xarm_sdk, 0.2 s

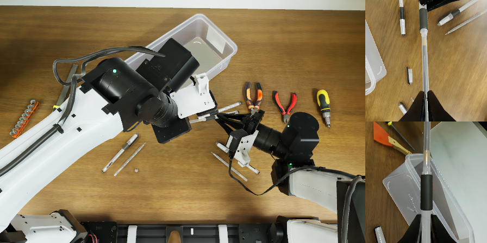R 278 -104 145, 50 85 -16, 58 -19 79, 10. L 242 1 210, 15 -31 -94, -93 -38 -2, 3. Camera 39 -1 747, 36 -1 -93, 1 -100 1
right.set_servo_cartesian([278.0, -104.4, 145.1, 101.1, -35.9, 143.3])
right.set_gripper_position(93)
left.set_servo_cartesian([241.9, 1.5, 210.1, -178.8, -19.9, -68.1])
left.set_gripper_position(30)

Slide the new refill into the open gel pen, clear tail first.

right.set_servo_cartesian([276.2, -104.3, 140.0, 101.5, -38.3, 143.2])
right.set_gripper_position(0)
left.set_servo_cartesian([244.6, -4.5, 204.6, -179.1, -19.3, -68.0])
left.set_gripper_position(0)
